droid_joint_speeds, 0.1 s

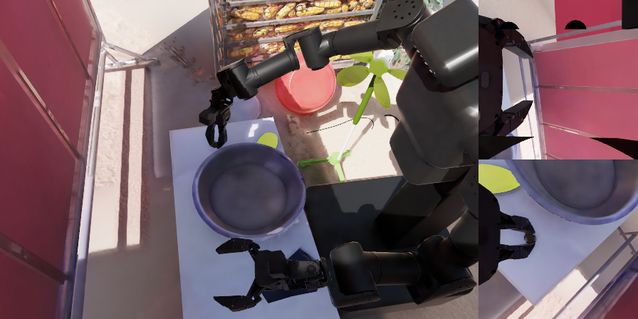R joints -47 -39 55 -57 -7 39 54, 546 -349 43, 13 18 -97, 81 -59 0, 31. L joints 0 10 5 -115 8 36 -9, 593 246 276, 95 -12 -28, -13 -99 0, 108. Camera 556 480 1081, -8 -58 -81, -99 12 1

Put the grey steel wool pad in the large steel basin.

[0.03, -0.47, -0.20, -1.09, -0.18, 0.61, 0.16, 1.00, 0.00, 0.00, 0.00, 0.00, 0.00, 0.00, 0.00, 0.00]
